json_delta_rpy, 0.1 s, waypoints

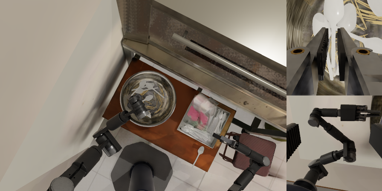R 544 -174 219, -1 98 21, -1 21 -98, 72. L 500 303 93, 0 0 -100, 97 -23 0, 10. Camera 453 240 1517, 8 3 -100, 46 -89 1

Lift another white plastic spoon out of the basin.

{"right": {"position": {"x": 0.1, "y": -0.4, "z": 1.0}, "rotation": {"roll": -0.2, "pitch": -0.3, "yaw": 0.0}, "grip": 1.00}, "left": {"position": {"x": -5.0, "y": -18.9, "z": -15.2}, "rotation": {"roll": -0.4, "pitch": -0.2, "yaw": -0.5}}}
